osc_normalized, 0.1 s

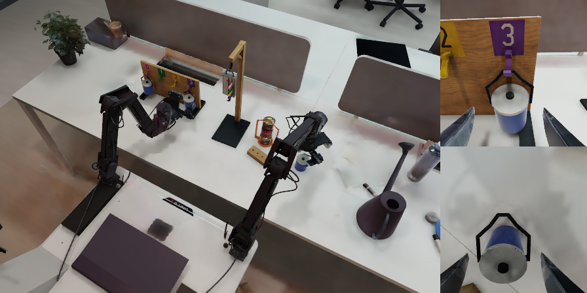R 466 -365 65, 7 -7 -99, -60 -80 2, 81. L 461 228 106, 99 7 -16, 6 -100 -3, 74. Camera -399 -448 1189, 53 30 -80, 49 -87 0

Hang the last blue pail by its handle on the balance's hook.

[0.004, 0.000, -0.043, -0.002, -0.004, 0.005, -0.88, -0.077, -0.007, 0.027, -0.002, -0.011, -0.001, -0.68]
